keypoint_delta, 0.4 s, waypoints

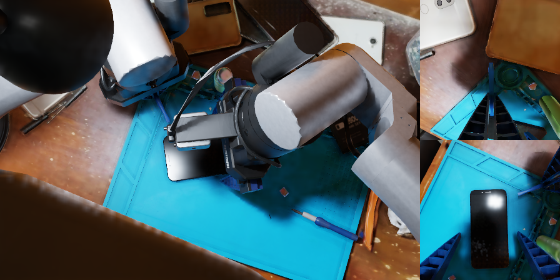R 18 849 147, -36 93 -5, -14 0 99, 90. L -82 857 230, 0 100 1, 90 0 45, 6. Camera 893, 0 98 18, 100 0 0

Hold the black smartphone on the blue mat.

R493523500500501505500501494 L500500500495500497506500502
